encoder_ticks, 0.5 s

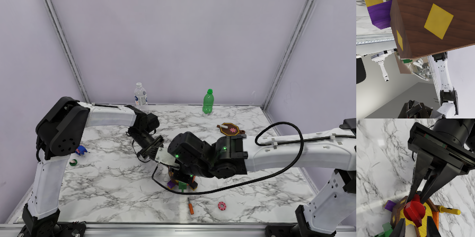R joints 76 95 73 -28 23 -13, 170 13 176, 53 48 -70, 85 -28 45, 20. L joints -38 122 88 -62 72 -68, 202 35 133, -61 -72 -32, 68 -69 26, 13. Camera -174 1 659, 77 -1 -64, 0 -100 1
2915,3132,2877,1733,2310,1897,20,1610,3440,3050,1338,2867,1280,13

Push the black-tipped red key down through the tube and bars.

2914,3135,2868,1750,2309,1895,20,1610,3440,3050,1338,2867,1280,0
